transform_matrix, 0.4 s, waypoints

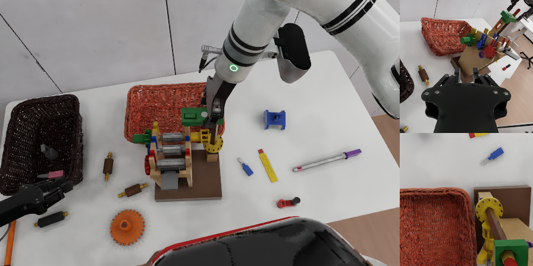R 397 -39 307, 6 25 -97, -98 18 -1, 48. L 323 282 245, 44 -78 -44, -64 -62 46, 23. Camera 112 38 792, 44 -10 -89, -21 -98 0
right matrix: -0.170 -0.984 0.058 0.397 -0.951 0.179 0.253 -0.039 -0.260 -0.012 -0.966 0.307; gripper: 0.048
left matrix: 0.631 -0.637 0.443 0.323 -0.072 -0.617 -0.784 0.282 0.773 0.462 -0.435 0.245; gripper: 0.023

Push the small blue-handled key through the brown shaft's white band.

right matrix: -0.171 -0.983 0.059 0.396 -0.950 0.181 0.256 -0.045 -0.263 -0.012 -0.965 0.333; gripper: 0.049
left matrix: 0.630 -0.636 0.445 0.323 -0.071 -0.618 -0.783 0.282 0.773 0.462 -0.435 0.245
